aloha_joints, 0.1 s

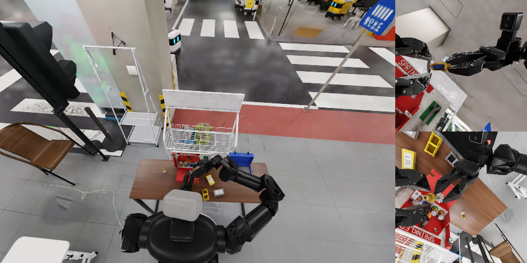R joints -74 -53 69 -130 -8 30 69, 408 -32 338, 15 48 -86, 70 57 44, 28. L joints -3 27 -62 -101 -41 12 64, 403 4 292, 77 -21 61, 29 -72 -62, 27. Camera -45 -56 1357, 62 2 -79, 5 -100 1
[-0.060, 0.475, -1.080, -1.769, -0.707, 0.216, 1.112, 0.27, -1.299, -0.930, 1.204, -2.274, -0.142, 0.529, 1.206, 0.29]

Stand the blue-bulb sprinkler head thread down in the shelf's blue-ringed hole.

[-0.060, 0.475, -1.080, -1.769, -0.707, 0.216, 1.112, 0.00, -1.309, -0.950, 1.187, -2.281, -0.164, 0.523, 1.222, 0.30]
